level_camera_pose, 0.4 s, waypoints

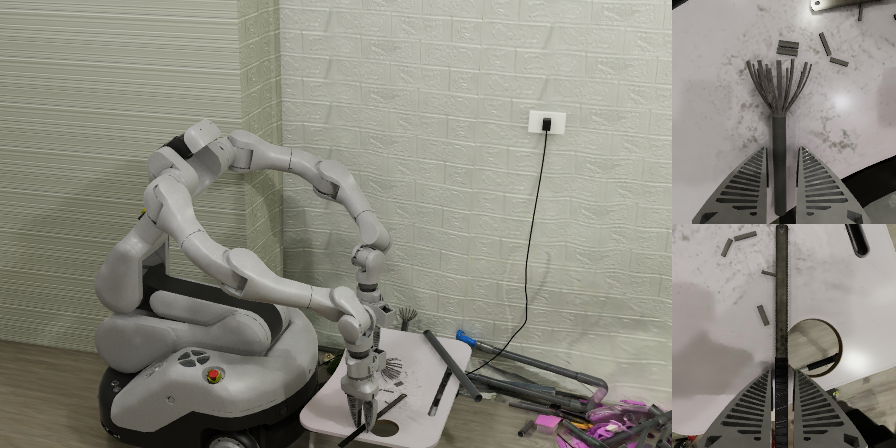R 76 1445 2045, 6 99 9, 79 1 -62, 28. L 95 1436 2377, 0 100 0, -73 0 -68, 40. Camera 1462, 0 38 92, 100 0 0
R519861761506599509579501438028 L524859844500600500427500432040

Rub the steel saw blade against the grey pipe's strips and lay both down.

R519861761506599509579501439000 L524859845500600500427500432000
